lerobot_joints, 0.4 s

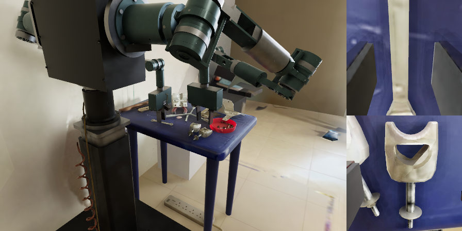R joints -39 59 25 -109 53 101 73, 370 -230 84, 11 -1 -99, -12 -99 0, 56. L joints 28 96 -1 -79 -62 89 -3, 367 20 24, 1 1 -100, -99 -13 -1, 30. Camera -451 -650 488, 75 54 -39, 58 -81 0
{"right_j1.pos": -39.0, "right_j2.pos": 59.4, "right_j3.pos": 25.5, "right_j4.pos": -109.2, "right_j5.pos": 53.4, "right_j6.pos": 100.9, "right_j7.pos": 73.4, "right_grip.pos": 70, "left_j1.pos": 27.7, "left_j2.pos": 96.4, "left_j3.pos": -0.6, "left_j4.pos": -79.1, "left_j5.pos": -62.0, "left_j6.pos": 88.7, "left_j7.pos": -3.4, "left_grip.pos": 37}

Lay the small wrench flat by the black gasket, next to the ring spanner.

{"right_j1.pos": -39.0, "right_j2.pos": 59.4, "right_j3.pos": 25.5, "right_j4.pos": -109.2, "right_j5.pos": 53.4, "right_j6.pos": 100.9, "right_j7.pos": 73.4, "right_grip.pos": 70, "left_j1.pos": 28.8, "left_j2.pos": 96.2, "left_j3.pos": 0.2, "left_j4.pos": -78.1, "left_j5.pos": -61.1, "left_j6.pos": 87.2, "left_j7.pos": -3.0, "left_grip.pos": 36}
